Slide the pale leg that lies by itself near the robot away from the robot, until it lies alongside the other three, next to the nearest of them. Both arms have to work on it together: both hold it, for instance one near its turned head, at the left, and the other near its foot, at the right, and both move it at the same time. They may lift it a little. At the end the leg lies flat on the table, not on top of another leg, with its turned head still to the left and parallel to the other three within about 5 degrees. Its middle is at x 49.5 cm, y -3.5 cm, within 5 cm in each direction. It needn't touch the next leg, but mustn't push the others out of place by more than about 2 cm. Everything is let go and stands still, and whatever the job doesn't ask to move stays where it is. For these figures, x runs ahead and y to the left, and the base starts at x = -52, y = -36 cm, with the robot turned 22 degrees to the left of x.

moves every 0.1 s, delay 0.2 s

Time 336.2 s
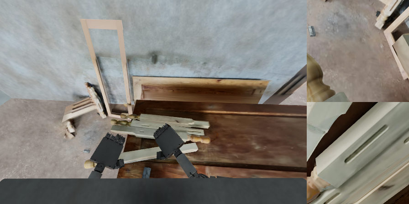C547 R522677319538591519485527405096e603622248 L435677305459591510464474590097e436601201 E500547

R500518500e500518500 L500518500e500518500
R500518500e500518500 L500517500e500518500
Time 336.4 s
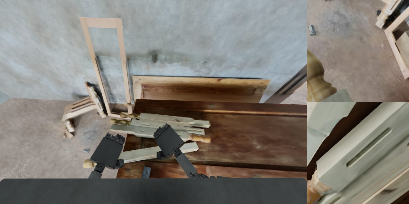C547 R522677319538591519485526405096e603622248 L435677305459591510464474590097e436601201 E500547

R500518500e500518500 L500518500e500518500
R500518500e500518500 L500518500e500518500
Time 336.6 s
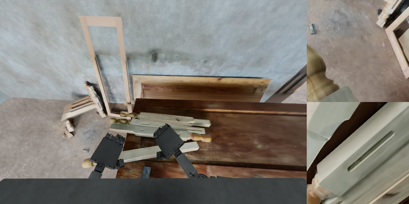C547 R522677319538591519485526405096e603622248 L435677305459591510464474590097e436601201 E500547

R499518500e500518500 L500518500e500518500
R500518500e500518500 L500518500e500518500
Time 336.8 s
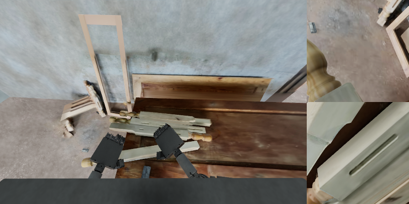C547 R522677319538591519485526405096e603622248 L435677305459591510464474590097e436601201 E500547

R500518500e500518500 L500518500e500518500
R500518500e500517500 L500518500e500518500
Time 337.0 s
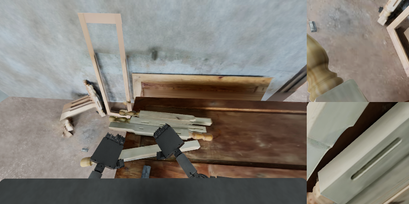C547 R522677319538591519485526405096e603622248 L435677305459591510464474590097e436601201 E500547

R500518500e500517500 L500518500e500518500
R500518500e500518500 L499517500e500518500
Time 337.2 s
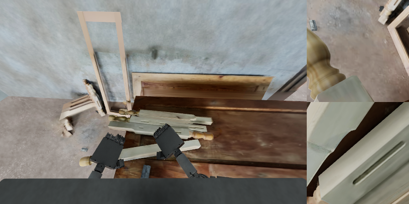C547 R522677319538591519485526405096e603622248 L435677305459591510464474590097e436601201 E500547

R500518500e500518500 L499518500e500518500
R500518500e500518500 L500518500e500518500
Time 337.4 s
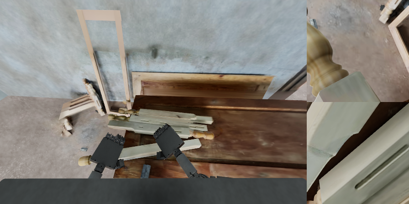C547 R522677319538590519485526405096e603622248 L435678305459591510464474590097e436601201 E500547

R500512500e500512500 L500512500e500512500
R500505500e500506500 L500506500e500506500
